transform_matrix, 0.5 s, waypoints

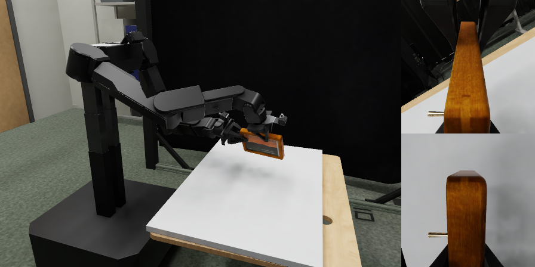R 656 -24 164, 31 40 -86, -21 -86 -47, 21. L 572 9 140, 98 -18 -10, -21 -86 -47, 21. Camera 784 -1146 581, -31 89 -34, 94 33 0
right matrix: 0.930 -0.205 0.306 0.656 -0.321 -0.858 0.401 -0.024 0.180 -0.471 -0.863 0.164; gripper: 0.021
left matrix: 0.001 -0.208 0.978 0.572 -0.478 -0.859 -0.182 0.009 0.878 -0.467 -0.100 0.140; gripper: 0.021

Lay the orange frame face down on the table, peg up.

right matrix: 0.930 -0.201 0.307 0.656 -0.318 -0.858 0.403 -0.023 0.182 -0.472 -0.862 0.165; gripper: 0.000
left matrix: -0.001 -0.208 0.978 0.543 -0.476 -0.860 -0.183 0.015 0.879 -0.466 -0.098 0.146; gripper: 0.090
